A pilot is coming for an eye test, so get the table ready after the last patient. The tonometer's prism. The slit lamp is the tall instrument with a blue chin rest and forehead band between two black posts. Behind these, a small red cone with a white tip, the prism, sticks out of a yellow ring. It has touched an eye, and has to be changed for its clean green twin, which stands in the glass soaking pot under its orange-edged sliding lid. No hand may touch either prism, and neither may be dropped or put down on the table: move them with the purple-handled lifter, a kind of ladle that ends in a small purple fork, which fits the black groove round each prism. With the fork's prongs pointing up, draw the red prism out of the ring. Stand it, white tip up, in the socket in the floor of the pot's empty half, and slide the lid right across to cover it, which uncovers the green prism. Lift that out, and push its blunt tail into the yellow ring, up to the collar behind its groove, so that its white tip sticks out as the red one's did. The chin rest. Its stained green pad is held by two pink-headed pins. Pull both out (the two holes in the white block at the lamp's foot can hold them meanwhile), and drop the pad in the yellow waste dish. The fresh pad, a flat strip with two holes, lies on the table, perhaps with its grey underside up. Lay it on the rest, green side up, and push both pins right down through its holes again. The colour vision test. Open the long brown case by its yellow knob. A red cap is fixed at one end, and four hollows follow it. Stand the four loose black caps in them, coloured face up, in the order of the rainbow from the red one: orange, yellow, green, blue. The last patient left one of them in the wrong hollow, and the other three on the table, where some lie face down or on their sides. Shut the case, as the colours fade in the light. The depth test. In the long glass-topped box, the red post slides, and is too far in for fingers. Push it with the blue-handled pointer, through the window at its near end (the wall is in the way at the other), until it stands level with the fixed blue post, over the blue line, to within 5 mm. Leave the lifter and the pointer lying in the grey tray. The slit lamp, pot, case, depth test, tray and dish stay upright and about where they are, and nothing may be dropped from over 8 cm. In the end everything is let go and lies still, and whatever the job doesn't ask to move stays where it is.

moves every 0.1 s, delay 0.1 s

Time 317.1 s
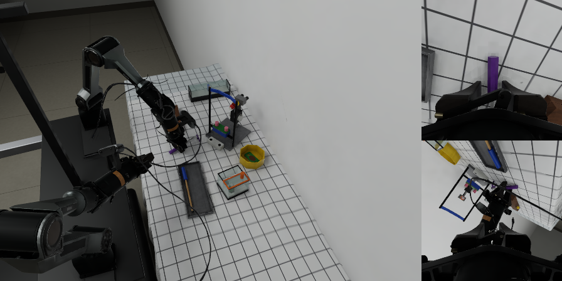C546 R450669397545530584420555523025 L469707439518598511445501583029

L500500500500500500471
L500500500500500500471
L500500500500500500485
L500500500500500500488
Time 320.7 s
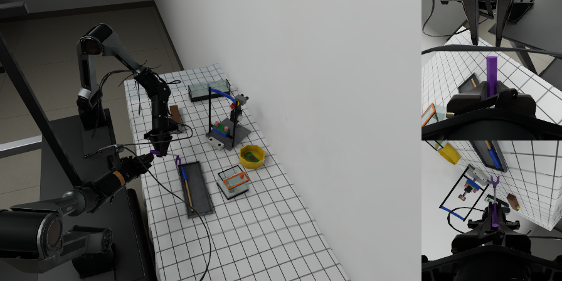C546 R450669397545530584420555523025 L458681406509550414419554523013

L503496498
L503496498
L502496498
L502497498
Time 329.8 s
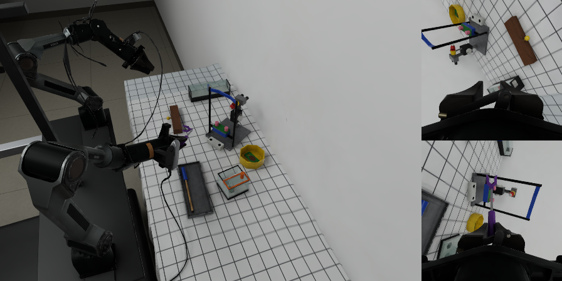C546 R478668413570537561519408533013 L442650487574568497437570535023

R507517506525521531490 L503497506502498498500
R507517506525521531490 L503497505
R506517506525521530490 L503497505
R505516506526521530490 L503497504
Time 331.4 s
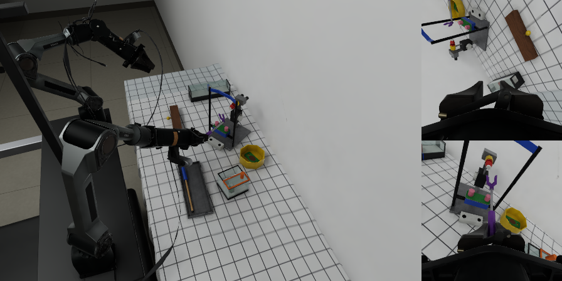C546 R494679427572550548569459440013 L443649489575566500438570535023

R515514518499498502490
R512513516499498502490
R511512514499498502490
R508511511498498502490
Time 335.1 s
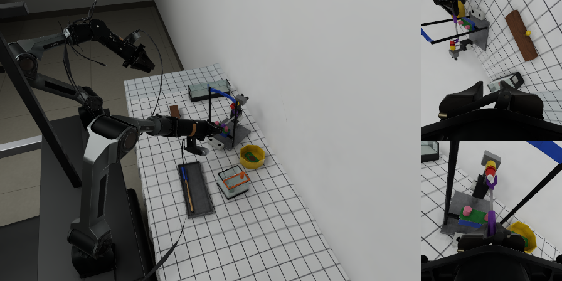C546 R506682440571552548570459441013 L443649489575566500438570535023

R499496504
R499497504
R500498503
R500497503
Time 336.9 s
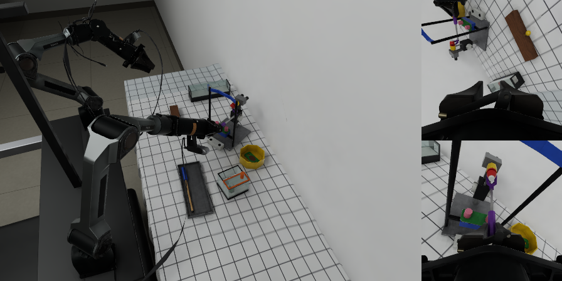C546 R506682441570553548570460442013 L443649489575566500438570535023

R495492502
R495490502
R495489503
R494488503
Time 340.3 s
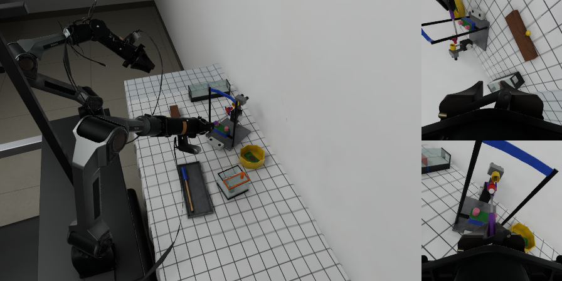C546 R498677439569549553572460443013 L443649489575566500438570535023

R487516476498504505490
R490517477498504504490
R495521479498505504490
R499524481498505503490
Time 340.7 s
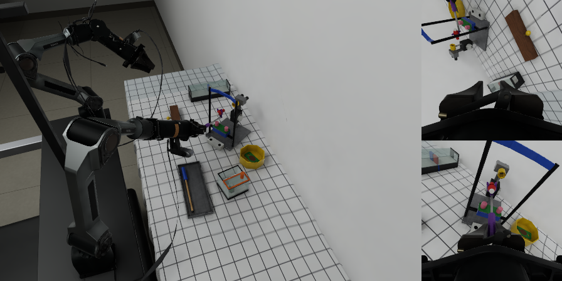C546 R491677435566551555574463444013 L443649489575566500438570535023

R502522483497505502490
R505521484497505501490
R506519485497505501490
R506518485497505502490
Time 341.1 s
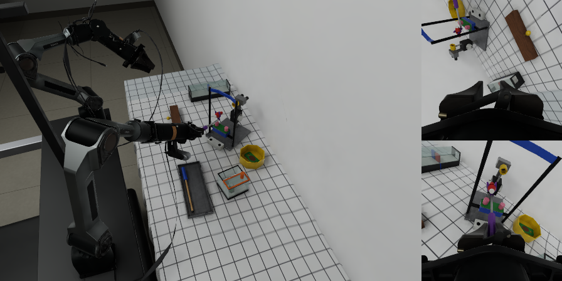C546 R490678434566551555574464444013 L443649489575566500438570535023

R506518486496505502490
R506518486496505502490
R506518486496504502490
R507518486496505502490
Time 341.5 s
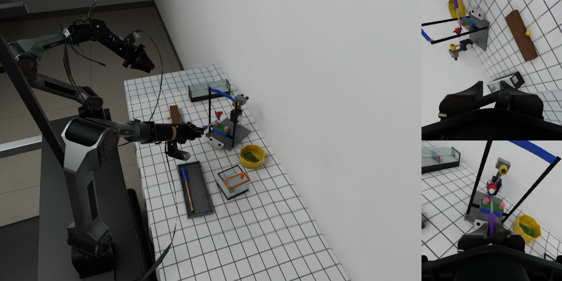C546 R489678434566551555574464444013 L443649489575566500438570535023

R506516487497504502490
R505513491498503501490
R504508494
R502504497
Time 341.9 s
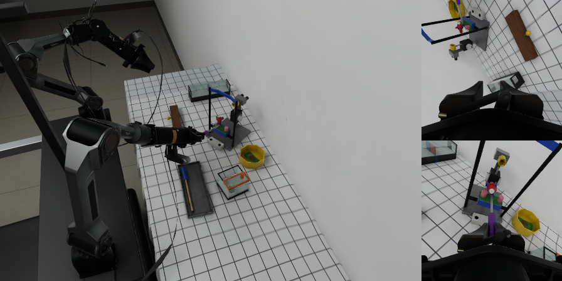C546 R490682431567553552573464442013 L443649489575566500438570535023

R501500500
hold
hold
hold
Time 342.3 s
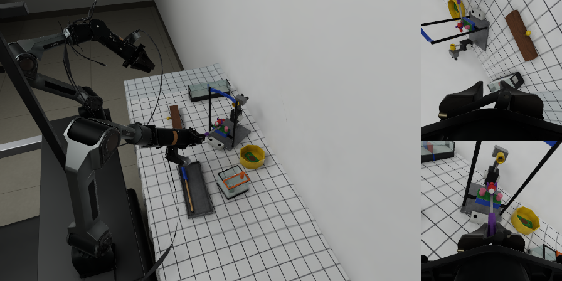C546 R491683431567553551573464442013 L443649489575566500438570535023

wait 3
R500501500
R501501500499501501490
R502503499
R502504499
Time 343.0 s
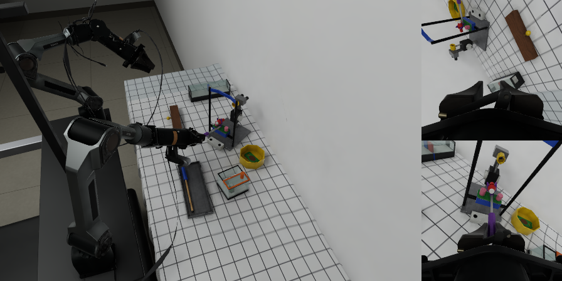C546 R491683431567553551573463442013 L443649489575566500438570535023

R502504500499501501490
R501504500
R501503501
R501503501499501502490
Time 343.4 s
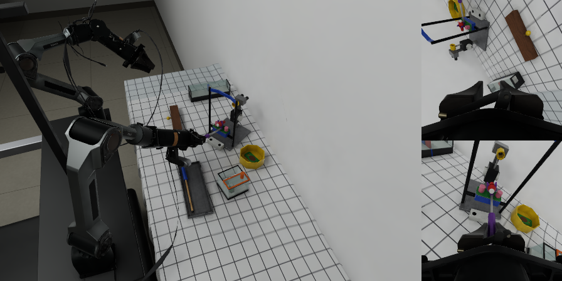C546 R491684430568554550573463442013 L443649489575566500438570535023

R501504500
R500505500
R500506500
R500507499498501502490
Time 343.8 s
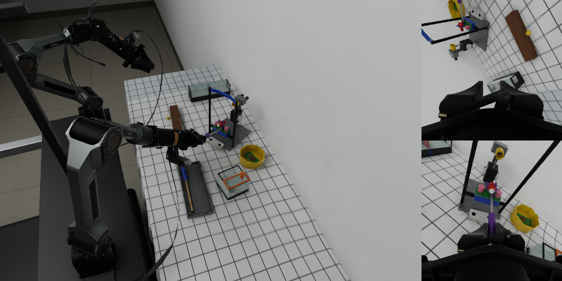C546 R492684430568555549572463442013 L443649489575566500438570535023

R500507499498501502490
R500508499498501503490
R499509498498500503490
R499510498498500503490
R499511498497500503490
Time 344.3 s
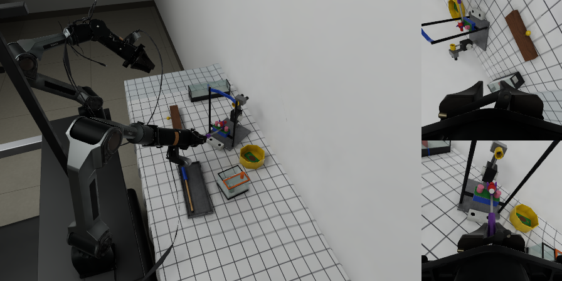C546 R492684430568555548572463441013 L443649489575566500438570535023

R499512498497500503490
R498512498497501504490
R498513498497501504490
R498514497497500504490
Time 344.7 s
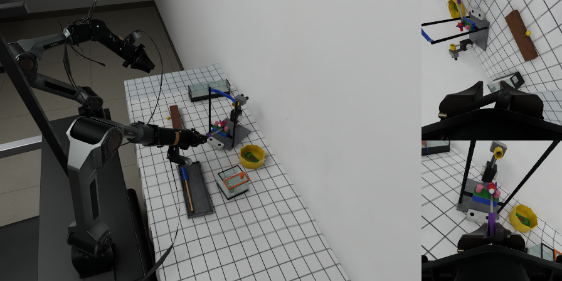C546 R493684430569555548571462441013 L443649489575566500438570535023

R498515497497500504490
R497516497497500504490
R497517496497500505490
R498517496497500505490
R498517497497500504490
R497517497497500504490
R497516497497500504490
R497516497497500505490
R497516497497500505490
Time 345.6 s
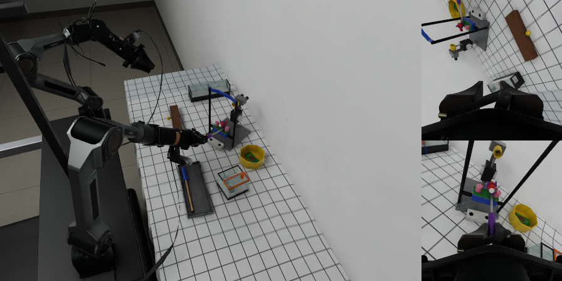C546 R493684430569556547571462441013 L443649489575566500438570535023

R497514497497500504490
R497510498498500503490
R497506499
R497503500
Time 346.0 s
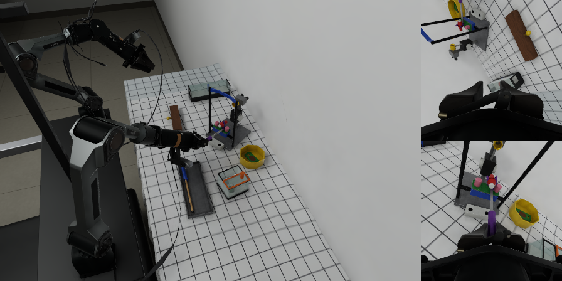C546 R493687429568558544571462441013 L443649489575566500438570535023

R497501501
R497500501
R497500501
R496500502
R496499503
R496498502
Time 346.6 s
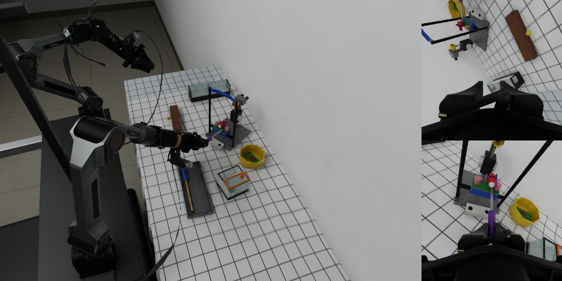C546 R493688429568559544571463441013 L443649489575566500438570535023

R497496502
R497495503
R496493504
R496490505
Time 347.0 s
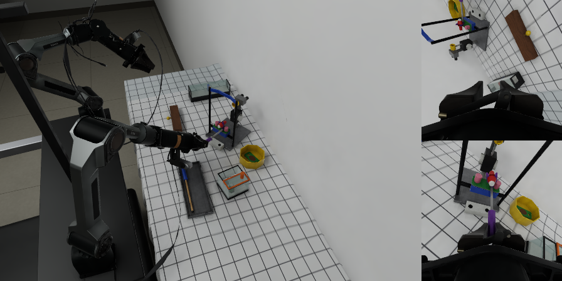C546 R493688428567560543571462441013 L443649489575566500438570535023

R497487506
R497483507
R497480508502499498490
R497476508503499498490
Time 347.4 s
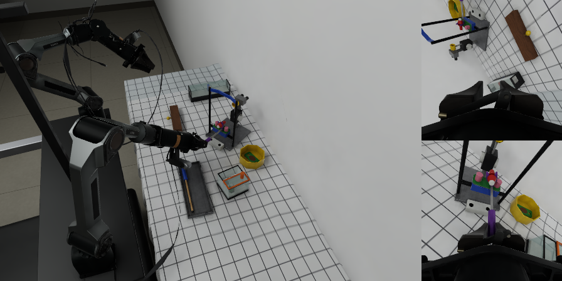C546 R492688428567562542572462442013 L443649489575566500438570535023

R497473508503499498490
R497471504504499498490
R496468501504500497490
R494467495505501496490
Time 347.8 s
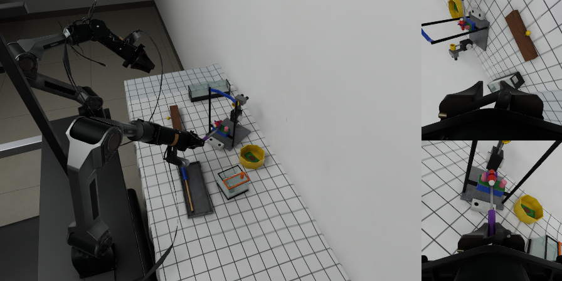C546 R489687429564564543575463444013 L443649489575566500438570535023

R492468488505502496490
R492470483504503496490
R493470482504504495490
R497472485504504495490
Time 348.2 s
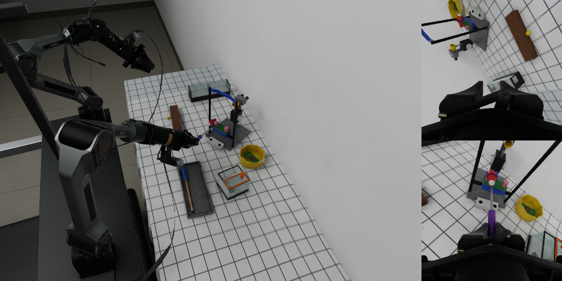C546 R484683426562564545576465446013 L443649489575566500438570535023

R500474489504504495490
R504476493504504495490
R506477496504504495490
R508478498504504495490
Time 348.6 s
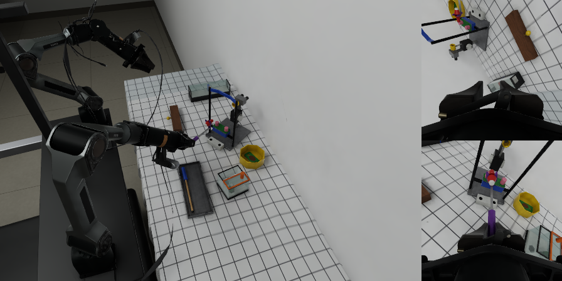C546 R482682423562564545576464445013 L443649489575566500438570535023

R508479498504504495490
R508479498504503495490
R508479499504503495490
R507482499503503496490
